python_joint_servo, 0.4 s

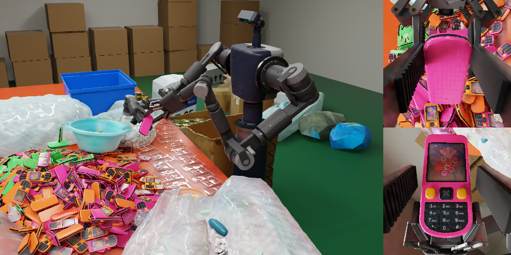R joints -46 87 66 -58 100 72 58, 581 80 295, 1 99 -10, -75 -6 -66, 55. L joints 37 93 91 101 -35 -107 -106, 558 76 323, 55 -59 -59, -75 -5 -66, 44. Camera 946 1676 875, -32 -88 -34, -94 34 0
right.servo_j([-0.809, 1.511, 1.156, -1.009, 1.747, 1.263, 1.014])
right.gripper.move(0.055)
left.servo_j([0.642, 1.628, 1.585, 1.762, -0.604, -1.865, -1.857])
left.gripper.move(0.044)

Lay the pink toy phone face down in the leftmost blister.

right.servo_j([-0.812, 1.509, 1.155, -1.015, 1.747, 1.262, 1.017])
right.gripper.move(0.059)
left.servo_j([0.627, 1.620, 1.568, 1.792, -0.619, -1.911, -1.870])
left.gripper.move(0.035)
